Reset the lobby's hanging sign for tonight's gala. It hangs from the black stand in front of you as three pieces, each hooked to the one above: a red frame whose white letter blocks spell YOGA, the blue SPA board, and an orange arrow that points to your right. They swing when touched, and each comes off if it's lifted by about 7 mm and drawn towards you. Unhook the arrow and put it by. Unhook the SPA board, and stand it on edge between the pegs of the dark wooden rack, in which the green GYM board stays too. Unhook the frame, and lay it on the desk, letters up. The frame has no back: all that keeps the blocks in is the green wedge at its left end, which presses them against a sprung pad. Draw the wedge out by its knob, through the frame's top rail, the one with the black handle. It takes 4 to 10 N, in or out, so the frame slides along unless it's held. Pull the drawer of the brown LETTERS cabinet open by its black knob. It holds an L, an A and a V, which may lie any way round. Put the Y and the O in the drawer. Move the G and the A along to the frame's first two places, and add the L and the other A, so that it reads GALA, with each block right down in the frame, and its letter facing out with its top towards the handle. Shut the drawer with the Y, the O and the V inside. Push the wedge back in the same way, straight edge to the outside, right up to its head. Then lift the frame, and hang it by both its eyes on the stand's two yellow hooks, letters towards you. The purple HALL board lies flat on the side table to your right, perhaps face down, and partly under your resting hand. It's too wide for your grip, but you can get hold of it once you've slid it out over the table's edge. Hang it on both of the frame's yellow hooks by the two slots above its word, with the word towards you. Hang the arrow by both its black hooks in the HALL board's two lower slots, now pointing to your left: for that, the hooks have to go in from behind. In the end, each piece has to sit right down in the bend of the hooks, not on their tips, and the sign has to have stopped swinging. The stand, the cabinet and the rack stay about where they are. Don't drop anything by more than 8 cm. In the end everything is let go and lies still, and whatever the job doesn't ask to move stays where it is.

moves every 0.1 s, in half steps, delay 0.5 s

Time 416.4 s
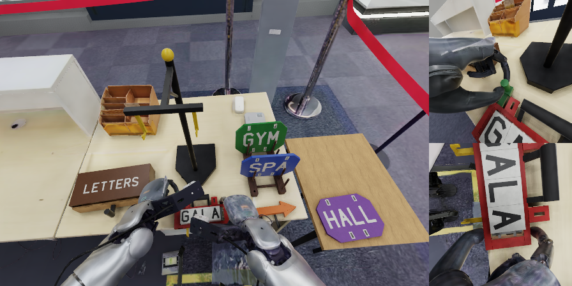C555 R501658290475597505501495600052e559605217 L465652304538591514535500406011e424600220

L502506485
L503506486
L505506487
L505506485
L506506483e509508481
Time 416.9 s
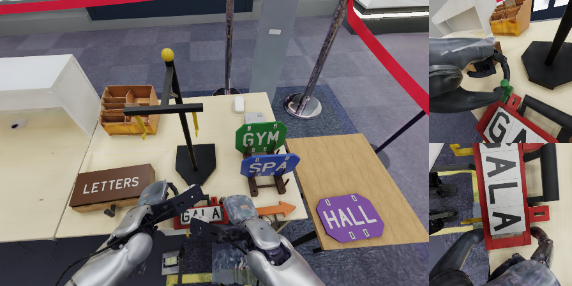C555 R501658289475597505501495600052e559605217 L465652301538591514535500406011e423601218

R503498503 L506508483e509508481
R504498504 L508508485
R504498504 L508506488
R504498504 L507506490
R504498504 L506506492
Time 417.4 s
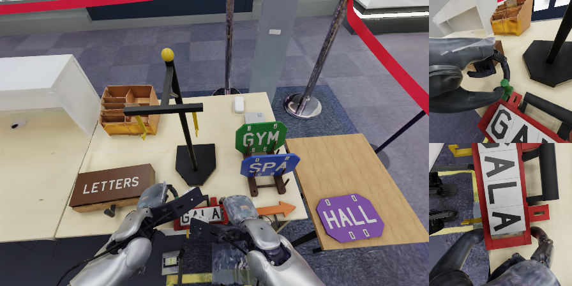C555 R501658289475597505500495600052e559605217 L465652300538592514535500406011e422601216

R504498504 L506506492
R503498506 L506506492
R503498506 L506506492
R503498506 L506506492
R503498506 L506506495
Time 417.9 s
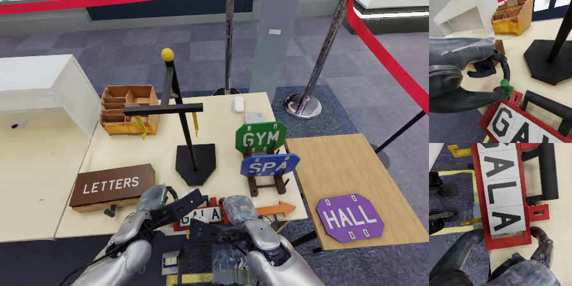C555 R501658289475597505500495600052e559605217 L465652298538592514535500406011e423602214

R503498506 L506506495
R503498506 L506506495
R503498506 L506506495
R503498506 L506506495
R503498506 L506506495
R503498506 L506506495
R503498506 L506506489
R503498506 L506506486
R503498506 L508506485
R501498504 L508506485
R501498504 L506506483
R503498506 L506506483
R503498506 L506506486
R501498504 L506504492e509504489
R503498506 L506506492
R504498504 L507506490
